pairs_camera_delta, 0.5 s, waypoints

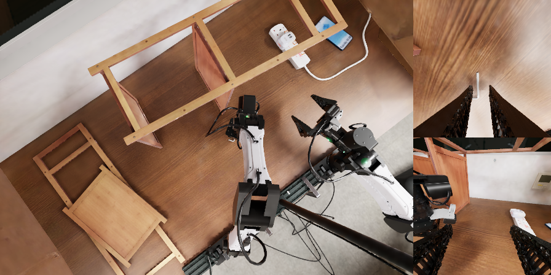R 329 -100 801, -71 -68 16, 70 -71 6, 94. L 124 -14 939, -1 11 99, 94 35 -3, 30. Camera 950, 1 -11 -99

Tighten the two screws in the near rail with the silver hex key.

R: position x=+0 y=+0 z=+0 | L: position x=-6 y=+9 z=+13 rotation rx=-1.2 ry=-0.4 rz=-0.6 grip=+1
